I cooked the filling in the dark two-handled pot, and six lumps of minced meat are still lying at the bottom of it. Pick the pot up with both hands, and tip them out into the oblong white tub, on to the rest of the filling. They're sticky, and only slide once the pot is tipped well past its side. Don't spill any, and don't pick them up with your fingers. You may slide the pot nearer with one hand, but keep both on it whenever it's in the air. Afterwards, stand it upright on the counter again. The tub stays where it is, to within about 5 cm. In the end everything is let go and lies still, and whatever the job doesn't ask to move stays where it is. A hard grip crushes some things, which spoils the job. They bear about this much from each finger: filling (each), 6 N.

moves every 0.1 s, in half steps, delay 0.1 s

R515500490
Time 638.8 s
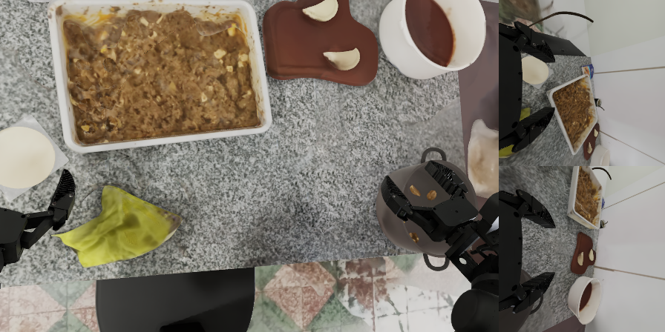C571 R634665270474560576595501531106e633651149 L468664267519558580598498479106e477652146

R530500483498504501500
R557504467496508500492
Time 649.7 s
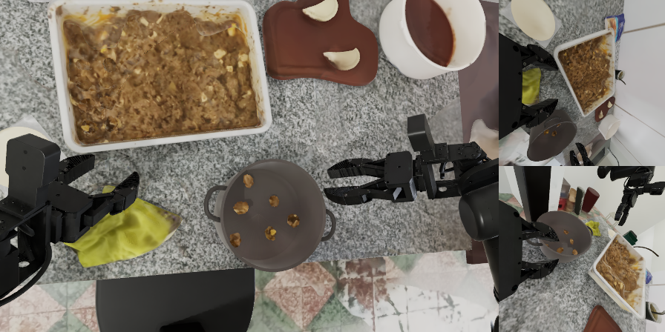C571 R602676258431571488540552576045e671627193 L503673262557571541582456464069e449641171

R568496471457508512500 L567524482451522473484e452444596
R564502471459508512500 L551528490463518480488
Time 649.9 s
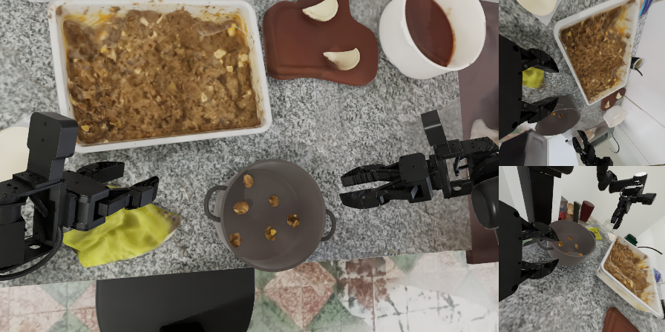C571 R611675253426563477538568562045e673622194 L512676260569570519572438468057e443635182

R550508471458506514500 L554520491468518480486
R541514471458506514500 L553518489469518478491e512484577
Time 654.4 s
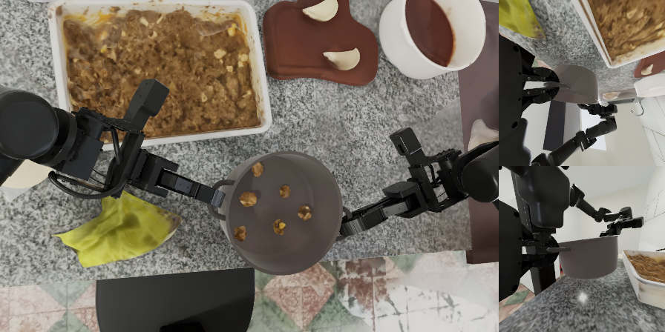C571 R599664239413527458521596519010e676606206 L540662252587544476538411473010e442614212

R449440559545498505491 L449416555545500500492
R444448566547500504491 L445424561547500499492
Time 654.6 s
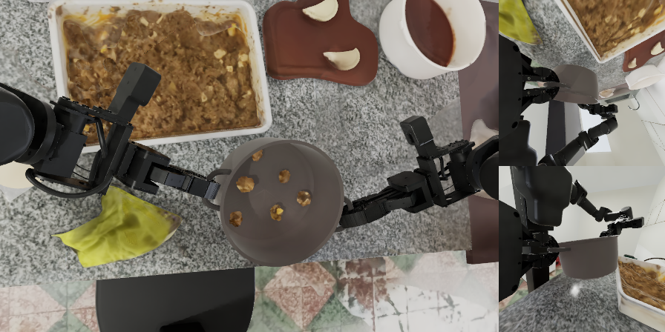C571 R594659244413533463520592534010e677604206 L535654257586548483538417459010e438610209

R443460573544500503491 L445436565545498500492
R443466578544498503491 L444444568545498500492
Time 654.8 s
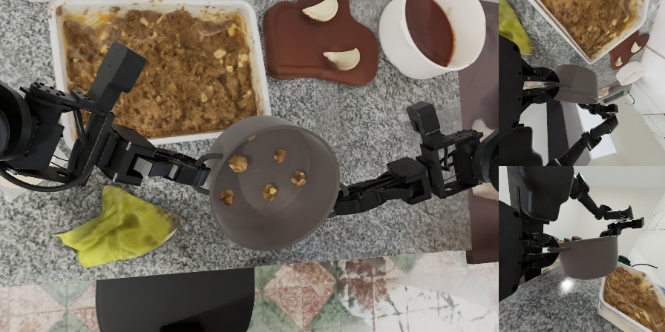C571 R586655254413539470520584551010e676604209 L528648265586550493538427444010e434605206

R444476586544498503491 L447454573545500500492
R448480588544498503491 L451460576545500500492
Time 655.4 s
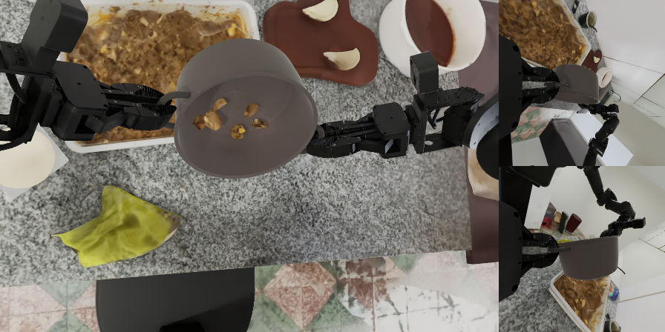C571 R573654282413548491518550585010e668611217 L514641288585549518539462416010e431603200

R468508588543498505491 L471494568544500498492
R470510584544498503491 L476500563544498498492
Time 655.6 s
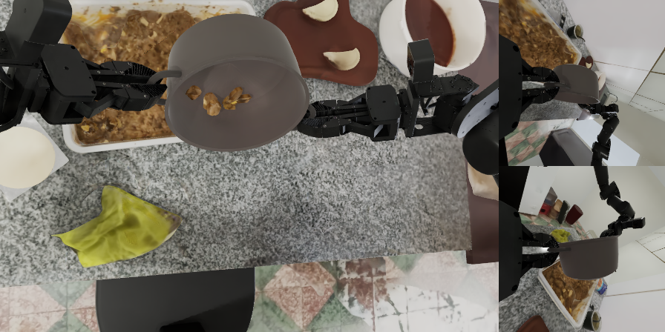C571 R570655292412548498517535592010e665613220 L511641296585546526539477411010e430604199

R474516573544500503491 L479506553545500500492
R476518568545500505491 L481508547545500500492
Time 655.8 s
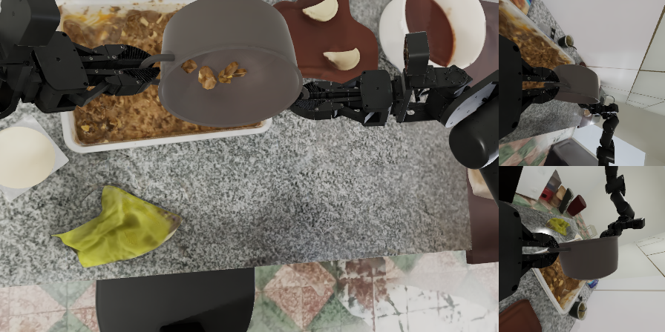C571 R567656299412547506517519597010e662616220 L509642301585542533539493408010e431606198

R481520556545498505491 L486514534545500500492
R487520549544500503491 L489518528547500499492e509544482
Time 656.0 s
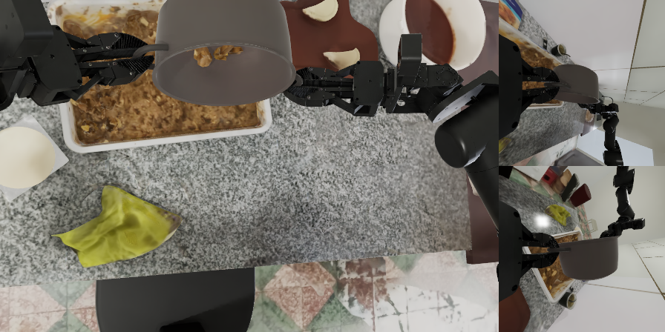C571 R566659305412545514517502599010e661619220 L507644304585536539539509408010e431610196

R489522541544500503491e480542487 L493520517547500499492e513548482
R490522534547500504491e477546485 L494522510547498499492
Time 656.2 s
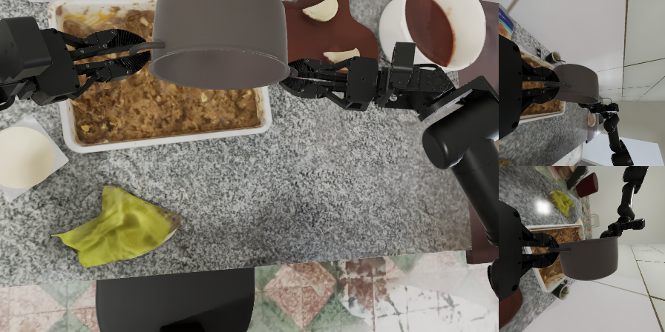C571 R565661309412543519516490598010e659622219 L507646306584531544539521410010e432613195

R493520526547500505491 L496522502547500499492
R495520521545500505491 L499524498547500499492
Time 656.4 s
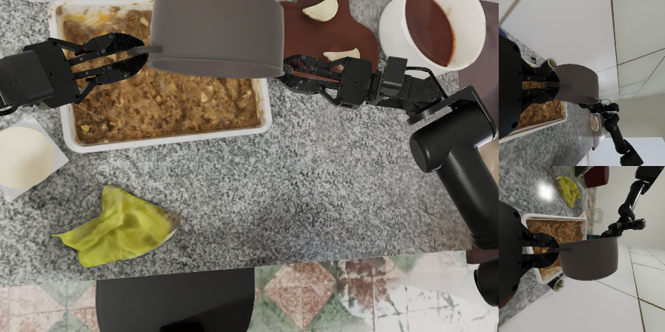C571 R565663311411538526516473595010e657626218 L507649306584523548539536415010e434618194

R494520514545500505491 L499526494547500499492
R495518512547500504491 L497526490547500499492
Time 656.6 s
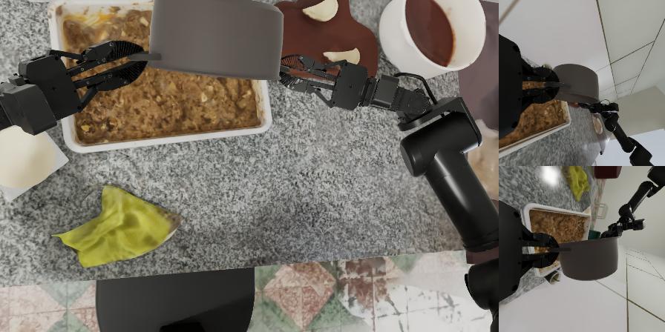C571 R564666313411532532516457589010e655630217 L506652305584515552538551423010e437623194

R496520506547500504491 L500530487548500498492
R496520502545500505491 L499530485548500498492
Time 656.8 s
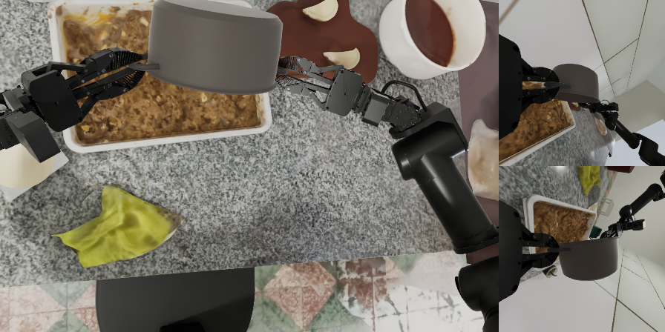C571 R564668314411525537516441579010e652632216 L506656303584506553538564433010e442629195

R497516499538500505491 L500526487539498498492
R496510500534500505491 L497520490535498498492
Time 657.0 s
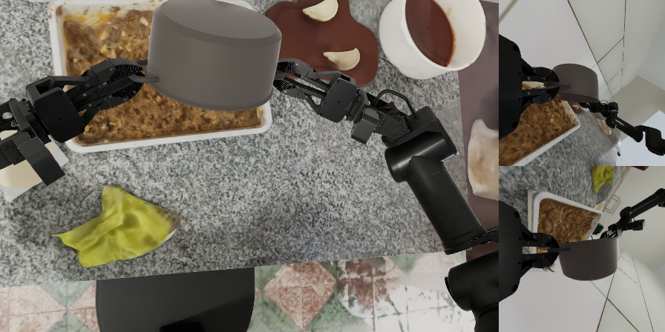C571 R565671313410518541517429568010e648635217 L507661300585497553537575445010e449635199

R496502502524500504491 L498508496528498497492e555528539
R496498502517500503491 L496500502519498497492
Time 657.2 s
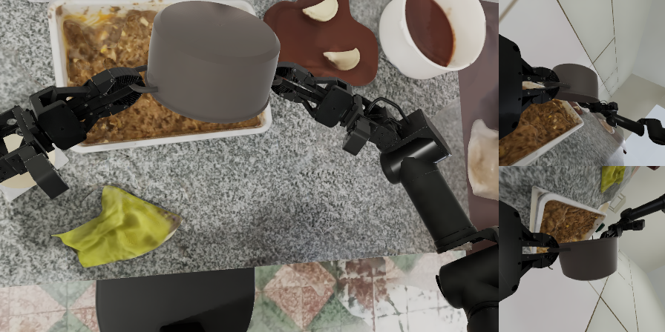C571 R565673313410515542517425564010e646636218 L507663299585494553537578450010e453637201

R495490503511500504491e482508504 L496488506512498496492
R496490504 L496484509
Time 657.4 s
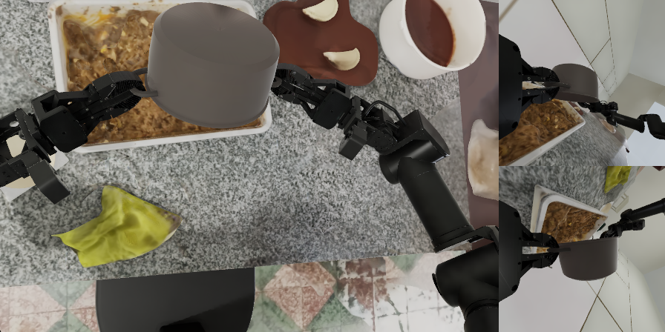C571 R564673313410513542517422561010e645636218 L507664299585492553537580453010e455638203

R496488502 L497484508
R496490502 L498486505
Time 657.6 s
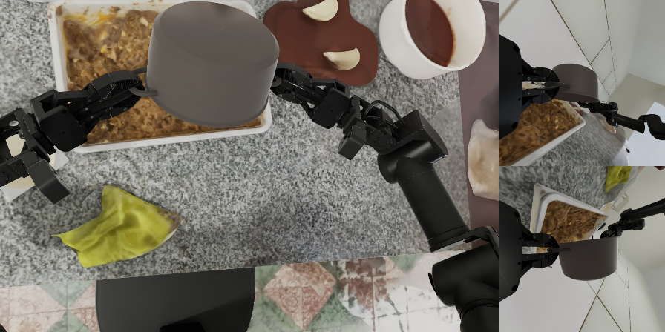C571 R564673313410513542517422560010e644637218 L507664299584492553537580453010e456638204

R496490502 L498486505
R496490502 L499486507
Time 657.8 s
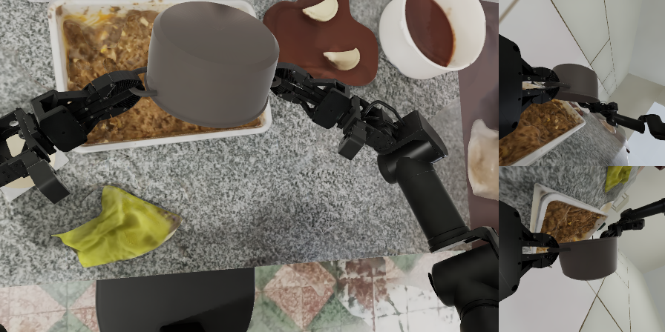C571 R564672314410513542517422560010e644637218 L507664299584491553537580453010e456638204

R496492502 L498488505
R496494500 L497490504
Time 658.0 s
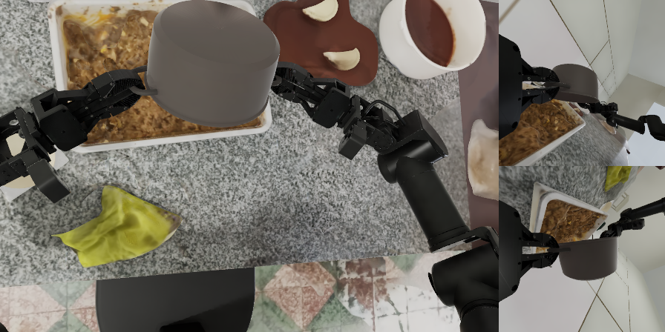C571 R564672314410512542518422560010e644637218 L507663300584491553538580454010e456638204

R497498499 L499494503
hold
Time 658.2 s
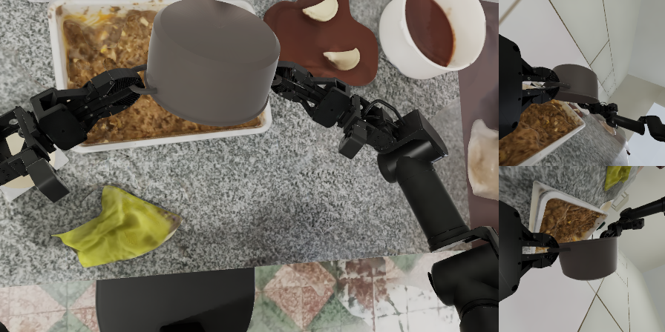C571 R564671314410512542518422560010e644637218 L507662300584490553538580454010e456638204

hold
hold
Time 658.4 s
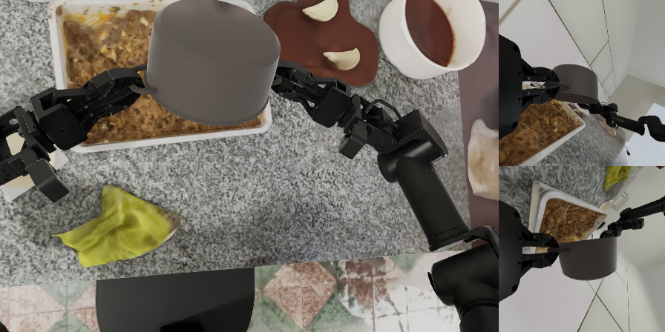C571 R564671314410512542518422560010e644637218 L507662300584490553538580454010e455638204

R497498499493500499491 L500494504494500501492
R498494501487500500491 L499488507487500500492
R499492498477498498491 L503484505475502499492
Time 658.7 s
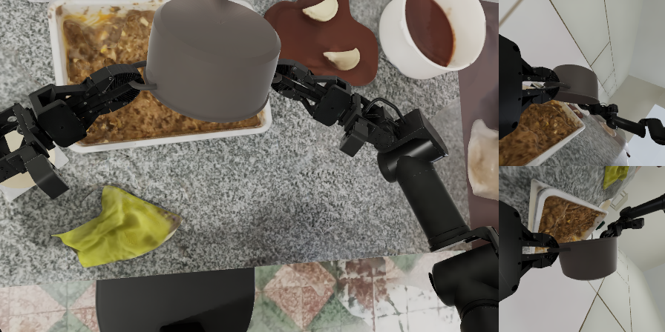C571 R564670315410515542519427566010e646636217 L506659302584493554539577449010e452637200

R501492497467498496491 L504482507467502501492
R502484495461498497491 L505474506460502500492
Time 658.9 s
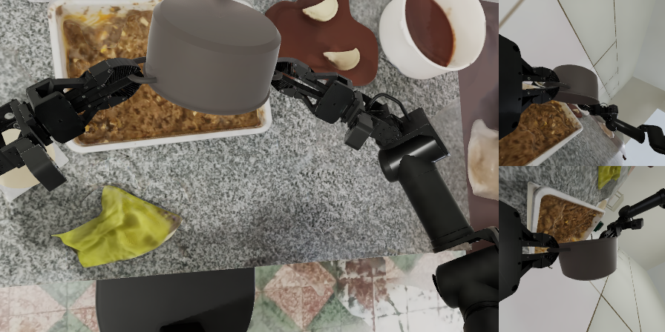C571 R564669315410519540518433572010e648636217 L506657303584498555540571442010e447634197

R504482494456500497491 L505472506455504500492
R502480490456500497491 L504472504455504500492
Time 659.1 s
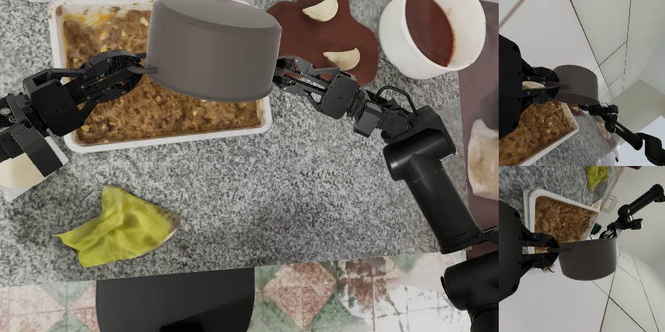C571 R564667314410526536518446583010e651634216 L506654305584507554540560431010e442629194

R504476491456500497491 L507468505455502500492
R505474488456500497491 L508466503455502500492
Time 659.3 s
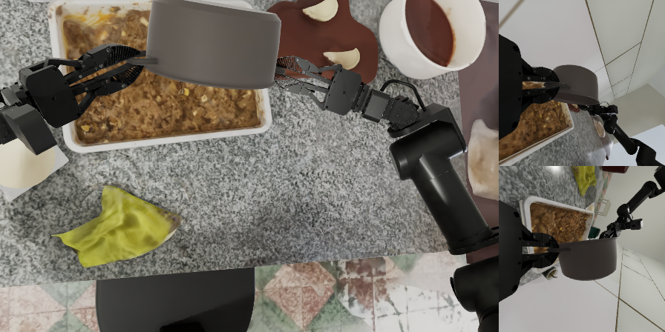C571 R564666313410532531517461591010e654631216 L506652306584515553541547421010e437624193

R506472486458500496491 L507466501457504499492
R507472479458500496491 L509468496457504499492
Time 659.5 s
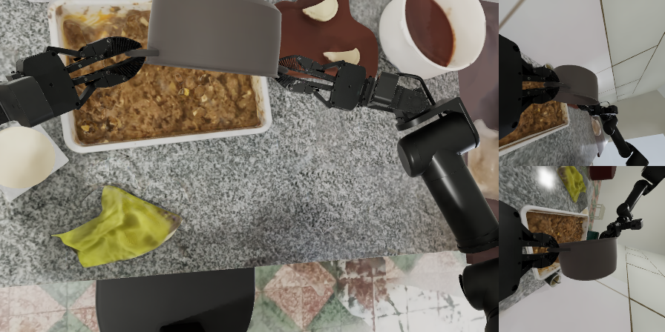C571 R564663311411537525517477596010e656628217 L506649307584524549541532415010e434618194

R510472475456500497491e509482509 L511470490457502499492
R513472467456500497491e508482507 L513470482457502499492e492474511
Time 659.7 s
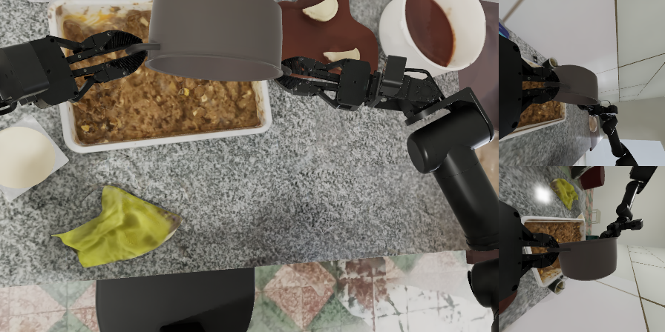C571 R565661308411542518517494598010e657626218 L506646306584531544541517410010e433615195

R512472461456500497491 L513472476457504499492e496480515
R515472450458500496491 L517474467459504498492
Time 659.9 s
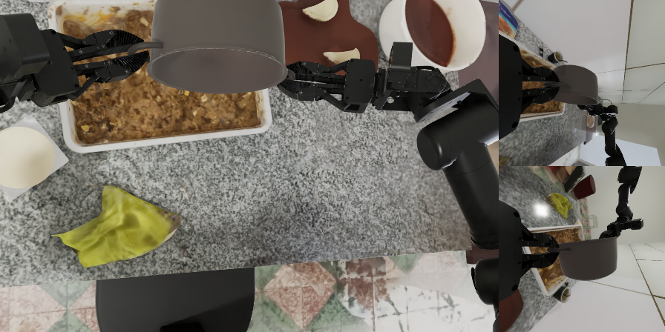C571 R565659303411545510517511598010e658624219 L507645304584538538541501409010e432612196

R521472443458500496491 L521474461459502498492
R524476432459500498491 L524480450459504498492
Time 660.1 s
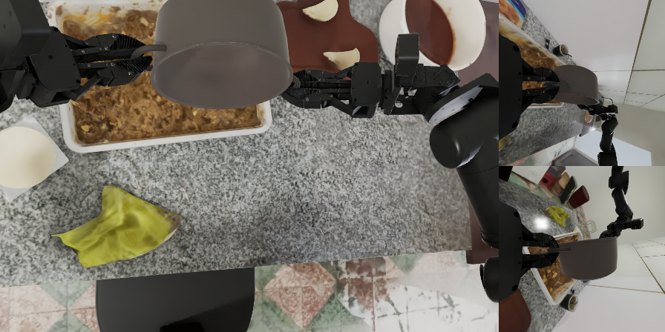C571 R567657297412547503517526595010e660621219 L509643300584543532541486410010e432610198

R525478425459500498491 L526482445459504498492
R529482419458500496491 L529490437459502498492
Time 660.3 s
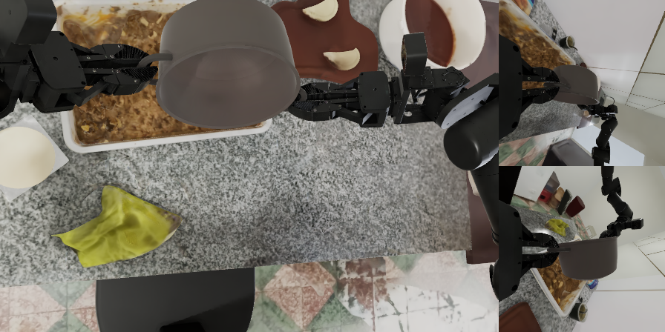C571 R569655289412547496517541590010e662619218 L511641294585547524541472413010e432608199

R534484416458500496491 L533492432461502497492
R537490412459500498491e522496473 L536498428461504497492
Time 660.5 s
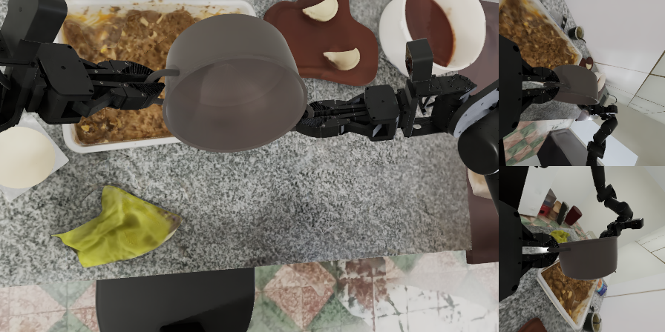C571 R573653278412546487518557580010e666617216 L515641285585550515540455420010e432606201

R540494411461500497491e522500469 L540502428461504497492
R545500411459500498491 L547512428459502498492e517522521
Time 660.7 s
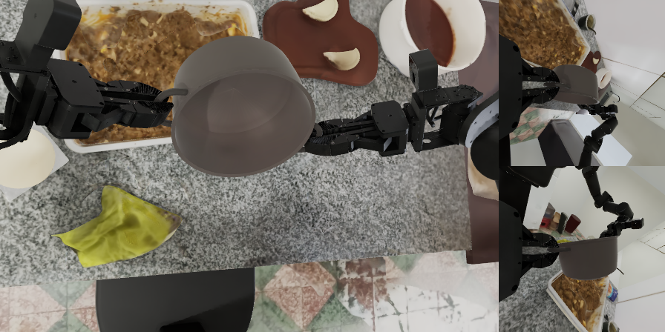C571 R576652271413545482518566573010e667617214 L518642279585551509540446426010e433607202

R548502412459500498491 L548516427459502498492e521528521
R551510414457500499491 L552526429460502495492
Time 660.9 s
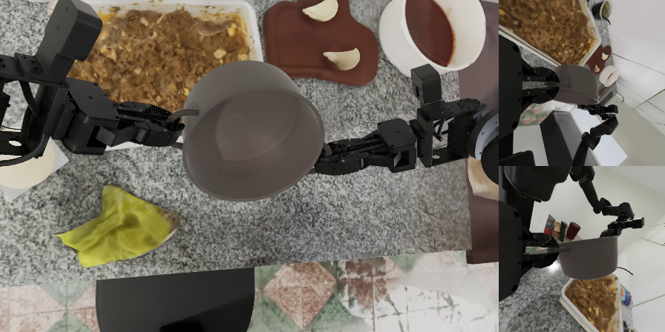C571 R581652262413542475519576563010e670616210 L522643272585552501540436434010e434609204

R553514418457500499491 L554532433457502495492
R557526422455502500491 L557544436455502495492
